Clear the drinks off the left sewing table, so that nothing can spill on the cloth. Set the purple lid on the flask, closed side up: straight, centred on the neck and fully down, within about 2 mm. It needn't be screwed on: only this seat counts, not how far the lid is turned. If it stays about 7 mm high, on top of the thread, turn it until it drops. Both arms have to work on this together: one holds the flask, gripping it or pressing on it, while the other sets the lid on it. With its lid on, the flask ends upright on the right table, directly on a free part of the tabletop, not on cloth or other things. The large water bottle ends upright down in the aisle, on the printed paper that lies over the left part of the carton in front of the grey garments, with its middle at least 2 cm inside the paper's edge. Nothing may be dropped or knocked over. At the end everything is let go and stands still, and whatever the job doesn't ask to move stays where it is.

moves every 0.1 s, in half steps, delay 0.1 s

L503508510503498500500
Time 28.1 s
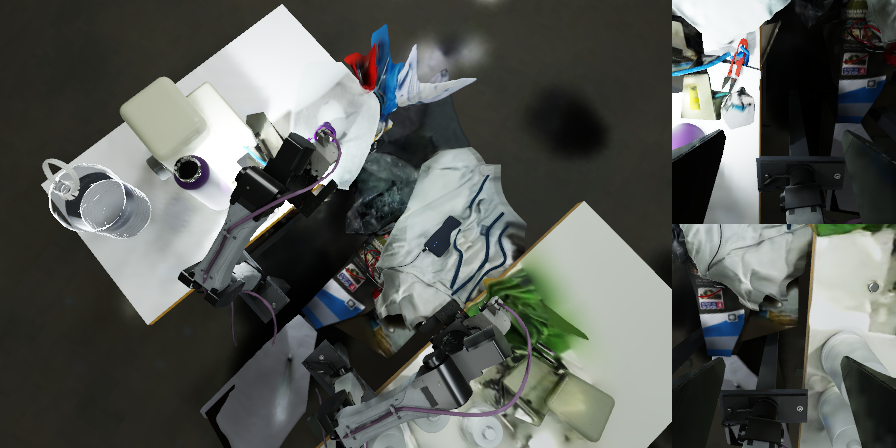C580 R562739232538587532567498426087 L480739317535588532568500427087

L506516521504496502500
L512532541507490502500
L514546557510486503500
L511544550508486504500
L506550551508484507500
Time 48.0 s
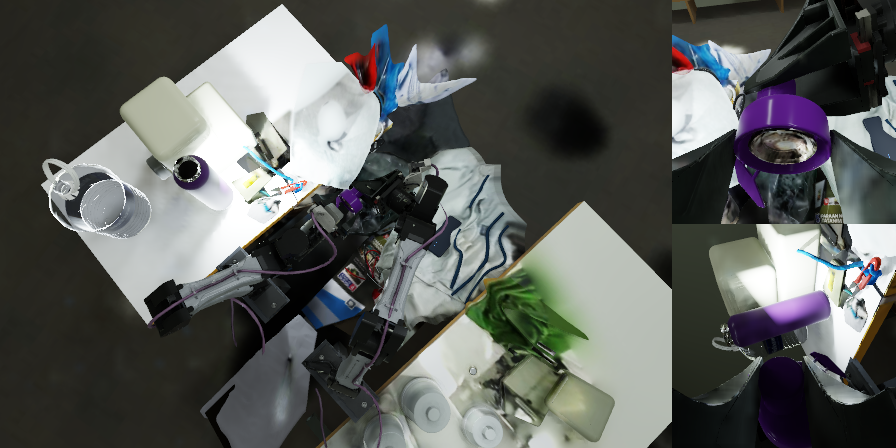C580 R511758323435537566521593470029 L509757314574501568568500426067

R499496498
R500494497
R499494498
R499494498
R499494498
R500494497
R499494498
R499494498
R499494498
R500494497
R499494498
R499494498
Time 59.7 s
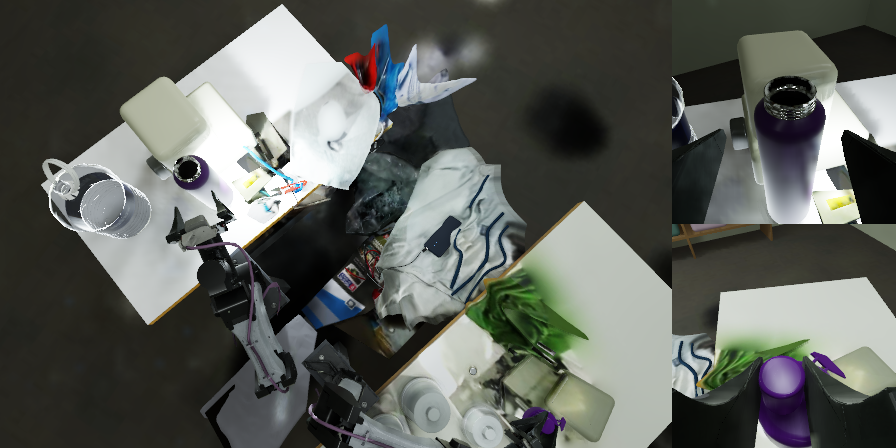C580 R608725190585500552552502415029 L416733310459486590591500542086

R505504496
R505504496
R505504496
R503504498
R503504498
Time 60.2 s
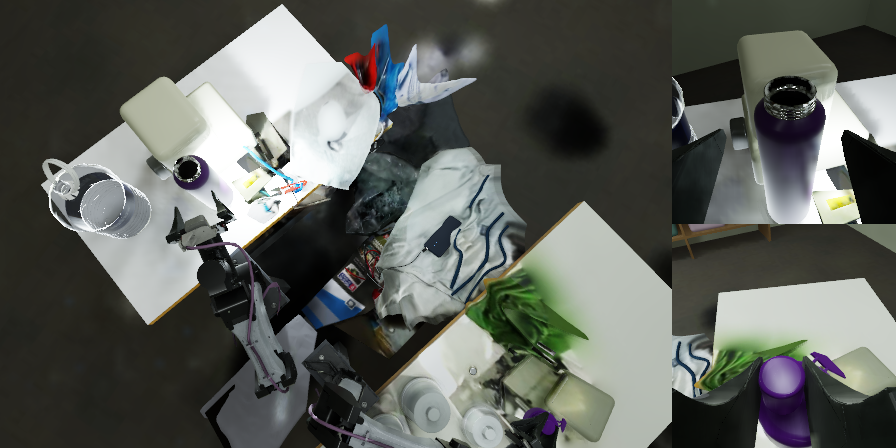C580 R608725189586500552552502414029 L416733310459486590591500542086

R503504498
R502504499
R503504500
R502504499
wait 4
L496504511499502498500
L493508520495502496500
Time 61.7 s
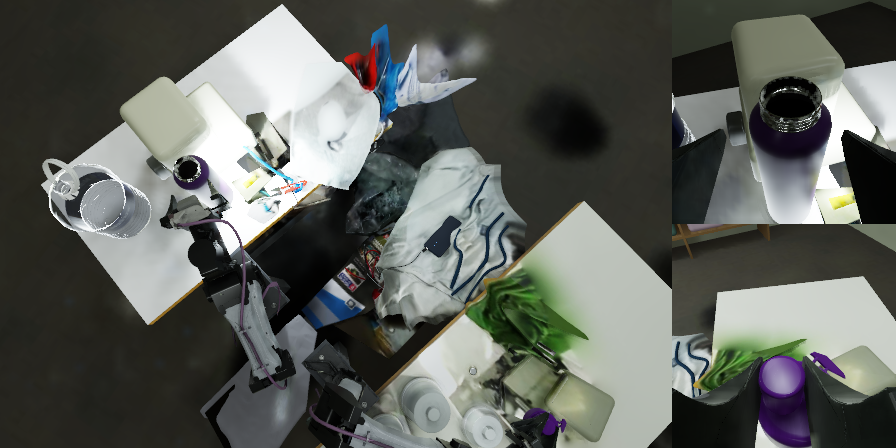C580 R609725189586501551551502414029 L412737320458500591591501542087

L483512553492504493500
L487510545
L488508540
L492508529
L494512525
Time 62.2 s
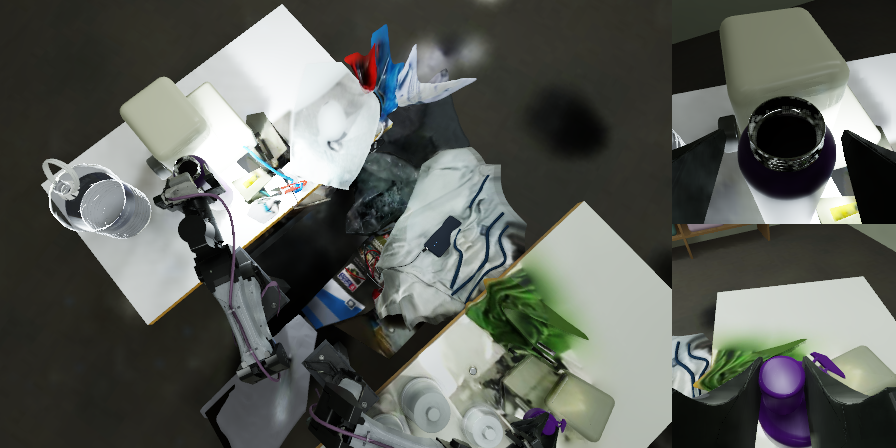C580 R609725189586500551551502414029 L409738328459503591591501541087

L493512523
L493514523
L493518523
L495516519
L495516519
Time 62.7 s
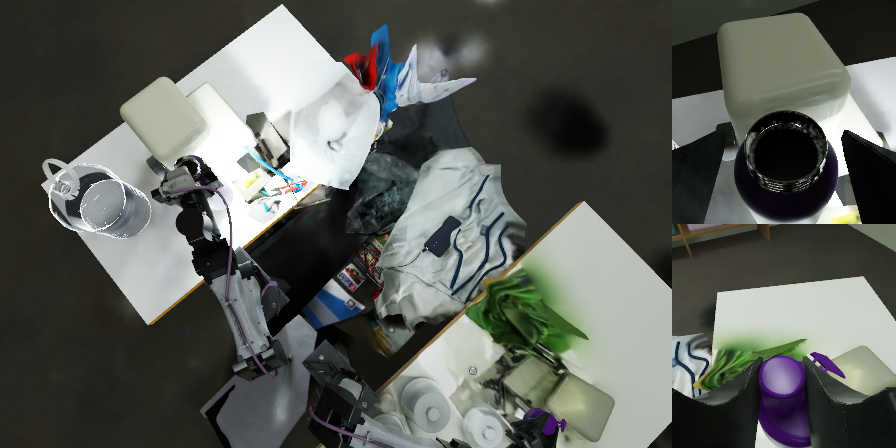C580 R609725189586500551551502414029 L407738332459502591591501541087

L495516519
L495516516
L497516512
L499514508
L500514507
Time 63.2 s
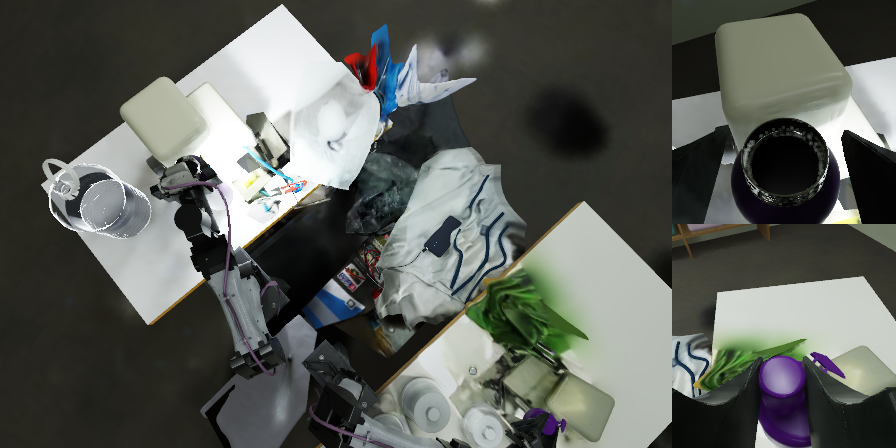C580 R609725189586500551551502414029 L407738334460503591591501540087

L500514507
L499516506
L498516504
L498514501
L497510500
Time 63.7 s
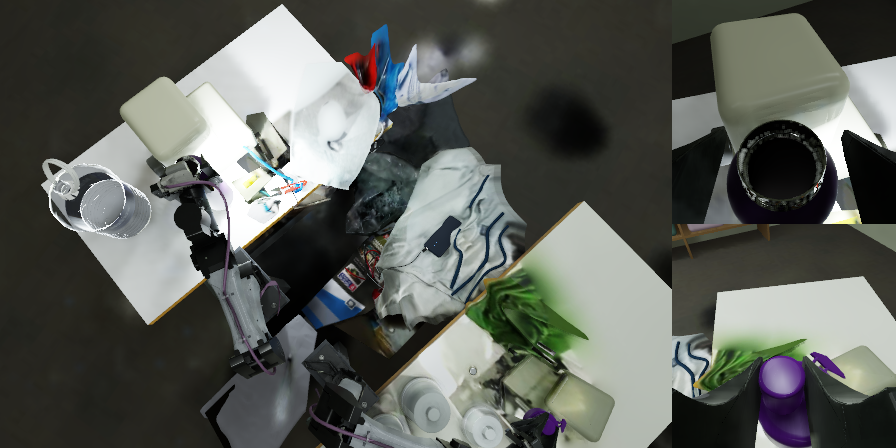C580 R609725189586500551551502414029 L407739334461503592592500539087

L497506500
L497504500
hold
hold
hold
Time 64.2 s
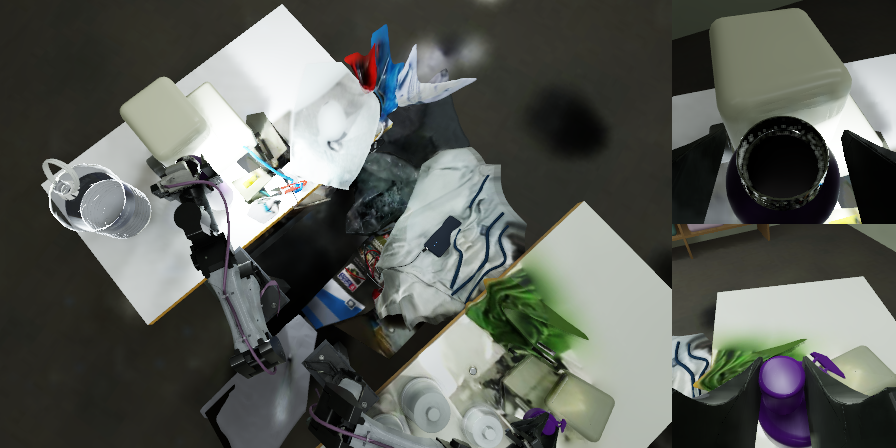C580 R609725189586500551551502414029 L407740334461504592592499539087

L500500500501500502460
L500500500500500503460
L500500500498500501460
L502500499498498501460
L502500499500500500460
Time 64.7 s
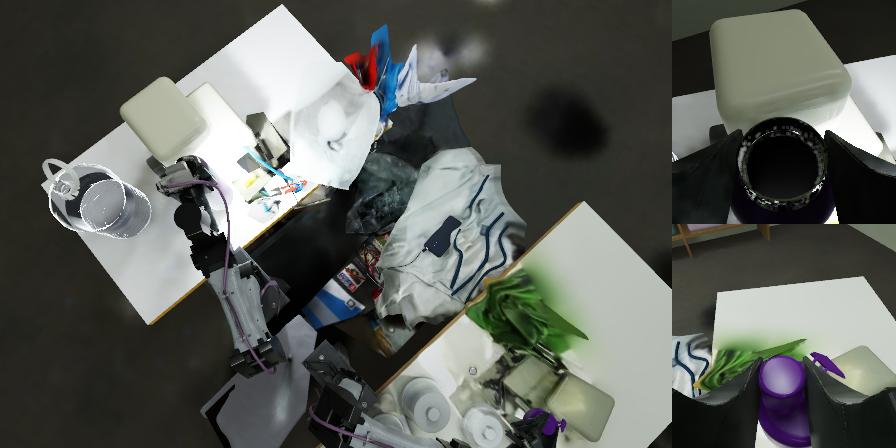C580 R609725189586500551551502414029 L407740335461503592592499539060

L499500498500500500460
L502500499
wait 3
L500486497
L502474496
L519446495500504500490
L535418496502510503490
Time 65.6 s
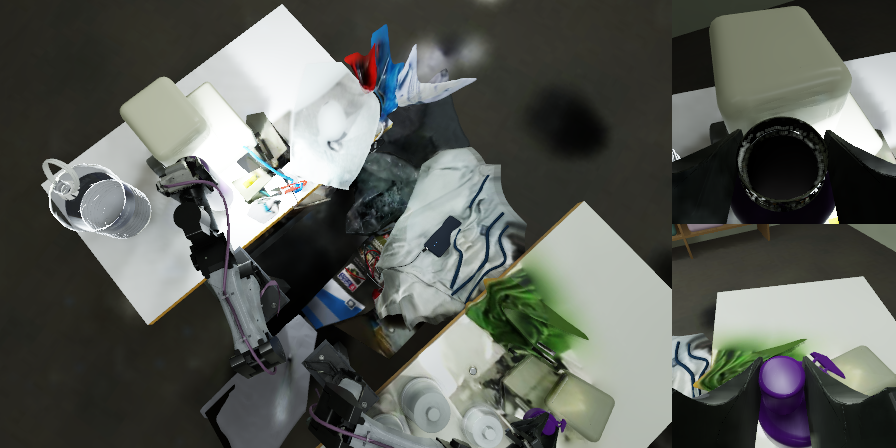C580 R609725189586500551551502414029 L407740334461506592592499539060

L567392499508524504490
L593366496516534505490
L572372495523526507490
L566372494529526505490
L570386492525526503490
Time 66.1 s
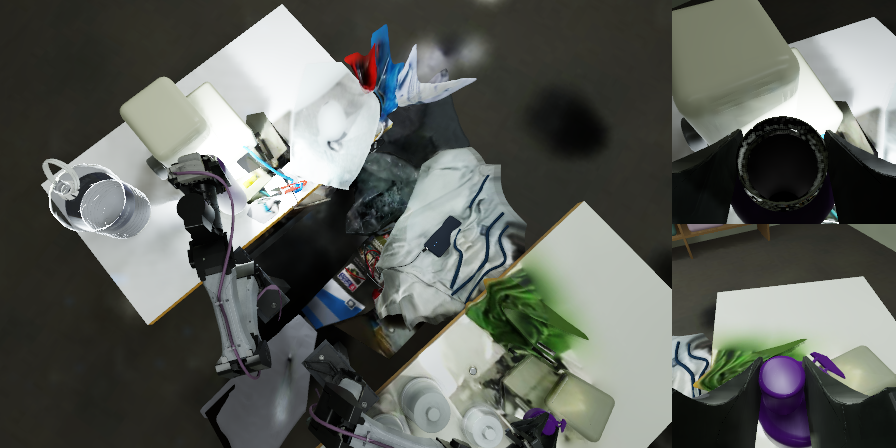C580 R609725189586500551551502414029 L420733335477515596597500524060

L581392491522532503490
L586398494524534502490
L586404497526534500490
L582412498523532500490
L581416493522532499490
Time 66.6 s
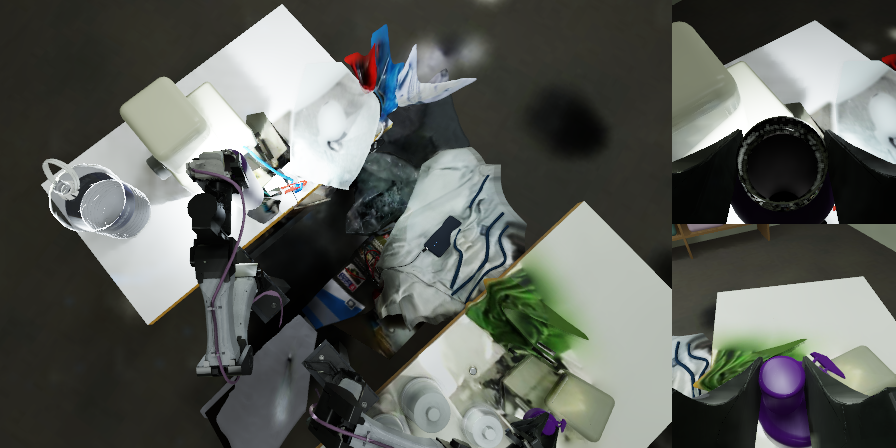C580 R609725189586500551551502414029 L438728335501514599600500499060

L583414487523534497490
L579418485522532496490
L579420482522532496490
L583418477521534494490
L579414475522532493490
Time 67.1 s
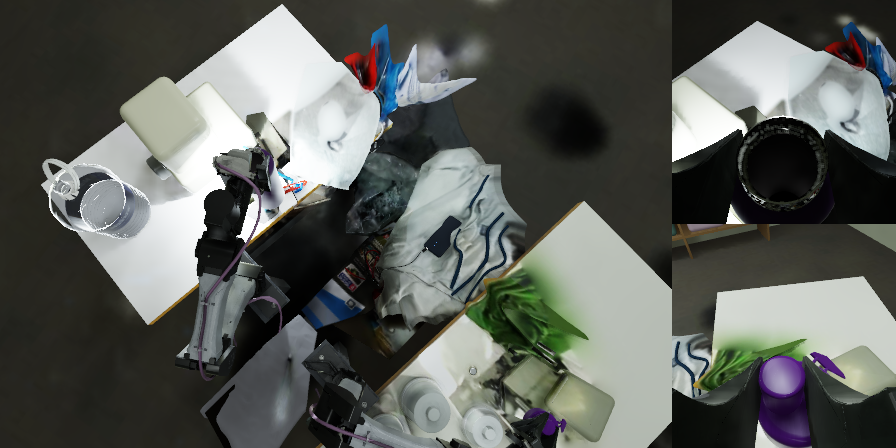C580 R609725189586500551551502414029 L454727335522516596598500478060

L579414475524532492490
L580418473523532490490
L582420475521532489490
L582418472521532489490
L582416472520530487490
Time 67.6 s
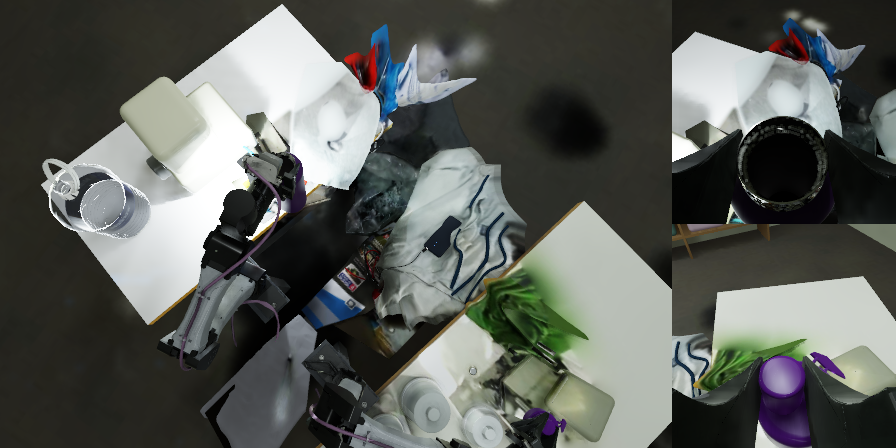C580 R609725189586500551551502414029 L472727332544516588589500455060

L584416471520530487490
L556416477521522484490
L553416474521520484490
L560416466519524483490
L577416459518530484490
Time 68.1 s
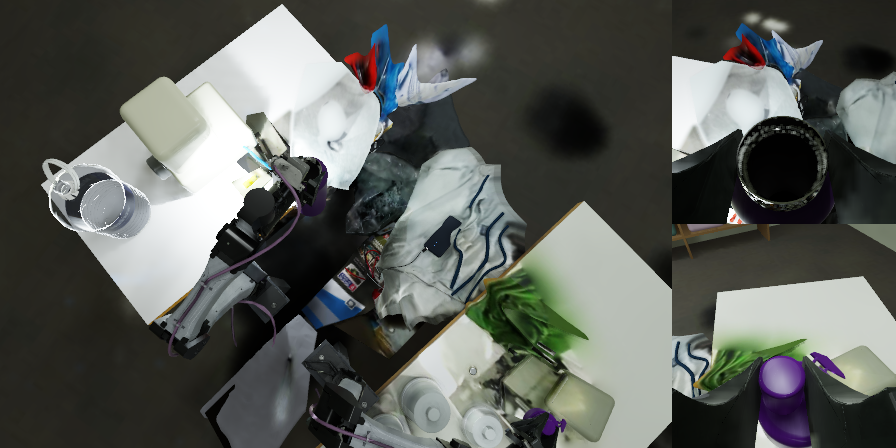C580 R609725189586500551551502414029 L488727328560516578579500439060

L556418467518522484490
L555416463518522481490
L560412456518524481490
L571414448517528479490
L551416461515522481490
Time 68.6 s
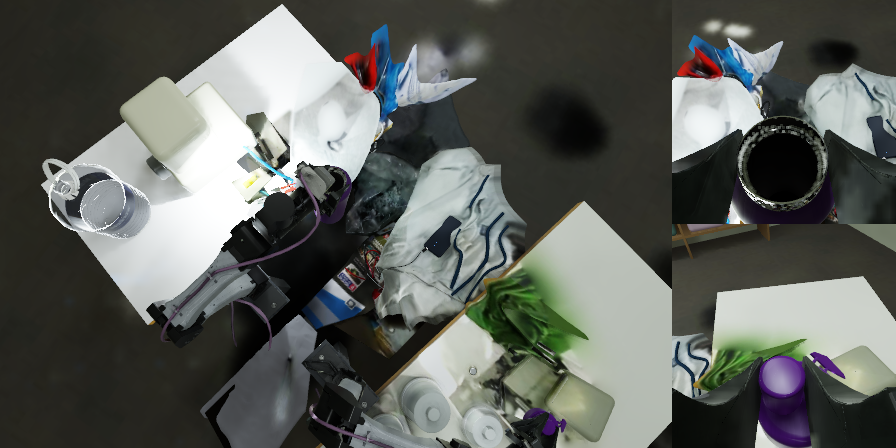C580 R609725189586500551551502414029 L502727321573516566567500426060

L547416456515522481490
L551414448514524479490
L564412438514528479490
L547412453513520477490
L545412450513520477490
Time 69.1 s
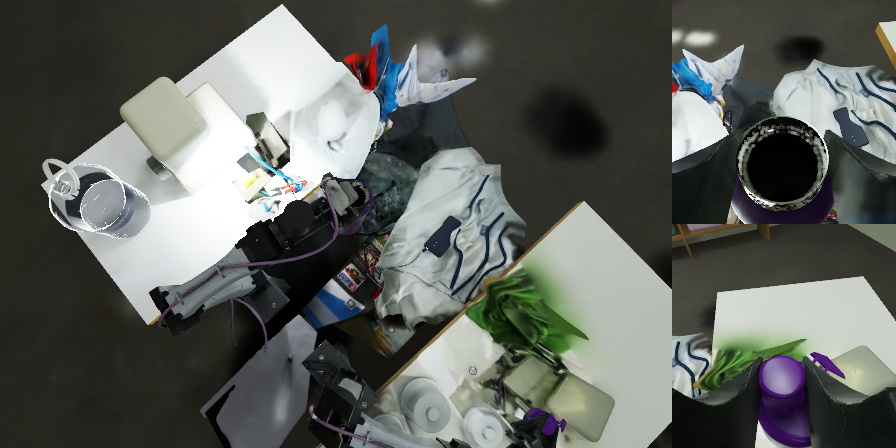C580 R609725189586500551551502414029 L515728312583517553554500416060

L546410442512522476490
L553410431512526476490
L538410448510520477490
L537412446510520477490
L541412438509522475490
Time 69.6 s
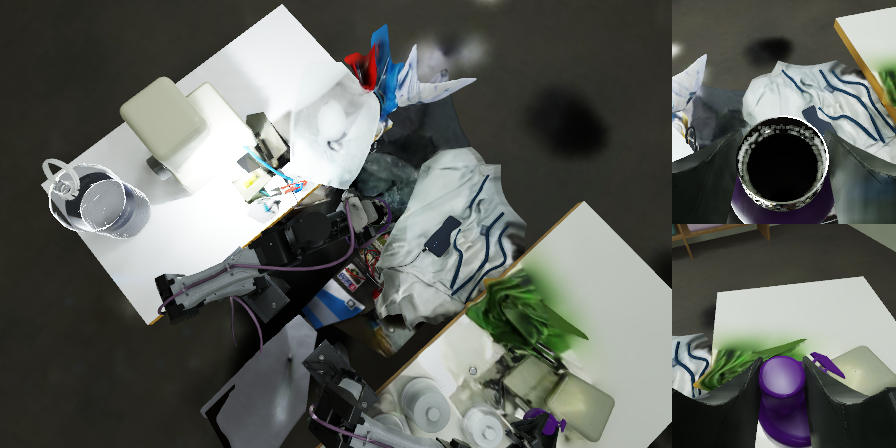C580 R609725189586500551551502414029 L525728301590517540540500408060

L548412425509528475490
L534412443508520474490
L537416444506522475490
L541418438506524475490
L551424425506530475490
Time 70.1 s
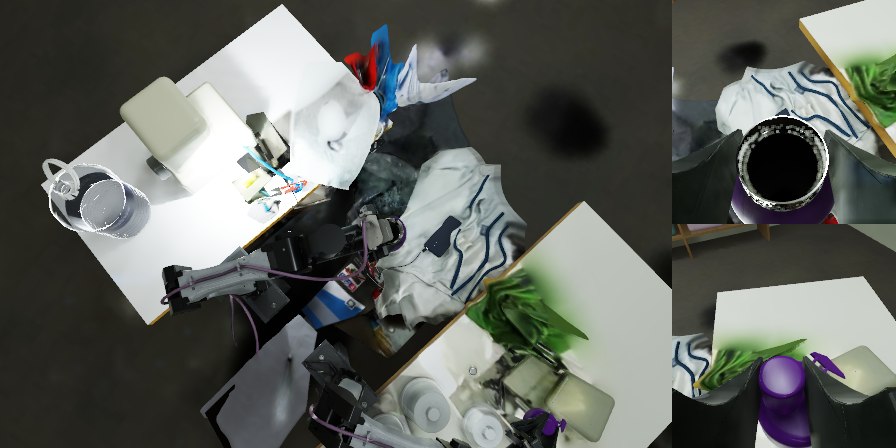C580 R609725189586500551551502414029 L534728290595517526527500404060

L539424440505526476490
L539424440503526475490
L544422436503528475490
L553422424502534473490
L540422437503528475490
